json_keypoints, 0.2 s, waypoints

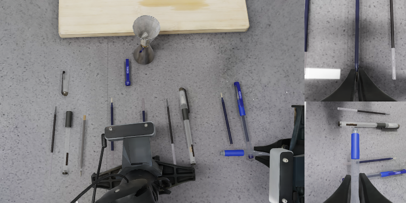R 266 -213 88, 30 47 -83, 94 1 34, 9. L 260 -26 19, 39 -12 -91, 5 -99 15, 1. Camera 154 5 718, 30 -6 -95, -2 -100 6
{"right": {"points": [230.4, -269.5, 187.4, 252.4, -213.4, 82.7, 279.6, -213.0, 92.6]}, "left": {"points": [213.4, -12.3, 129.2, 260.3, -36.8, 21.0, 259.3, -16.0, 17.9]}}

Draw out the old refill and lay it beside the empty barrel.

{"right": {"points": [230.4, -269.7, 187.2, 256.5, -213.4, 84.0, 275.3, -213.2, 90.9]}, "left": {"points": [214.5, -8.3, 126.7, 263.8, -26.6, 18.4, 263.1, -6.7, 16.6]}}
